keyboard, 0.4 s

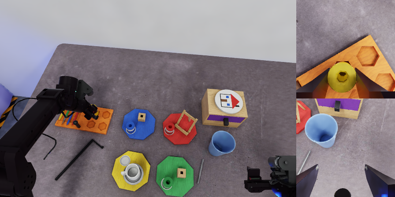R 324 583 103, -1 82 58, 100 0 2, 69. L -247 731 382, 28 91 31, 76 -1 -65, 35. Camera 782, -1 86 51, 100 1 0

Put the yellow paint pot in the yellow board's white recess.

L> d42 r30 s61 k1 e21 j2 x11
